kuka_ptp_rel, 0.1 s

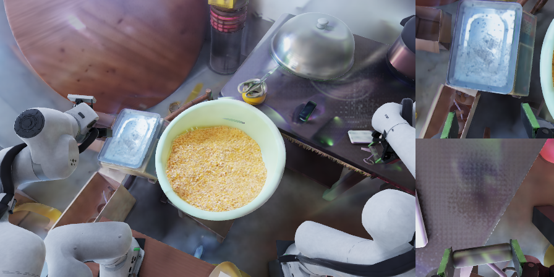R joints -24 -16 -10 -135 -3 120 55, 377 -644 683, 0 0 -100, -100 -7 0, 68. L joints 6 -61 2 -159 1 126 5, 355 433 800, 47 5 -88, 6 -100 -2, 75. Camera -92 -3 1528, 52 3 -85, 4 -100 -1

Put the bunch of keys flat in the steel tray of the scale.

R: PTP_REL {A1 0.66, A2 -0.72, A3 1.14, A4 -0.70, A5 0.26, A6 -0.11, A7 2.22}
R: GRIP(27.9)
L: PTP_REL {A1 0.56, A2 1.79, A3 -2.83, A4 1.44, A5 -0.88, A6 -1.19, A7 -3.78}
L: GRIP(52.2)
